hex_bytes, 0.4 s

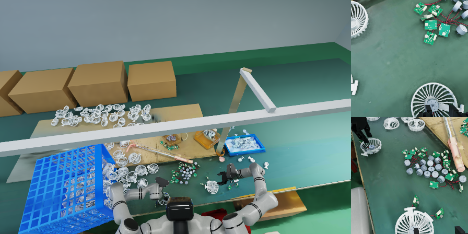R 301 1246 453, -56 82 14, 24 0 97, 61. L -124 1319 341, 8 98 17, 93 -1 -38, 34. Camera 1393, -2 75 66, 100 3 0

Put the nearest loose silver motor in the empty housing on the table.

80080080080080080000095764A5F87F87E9803000
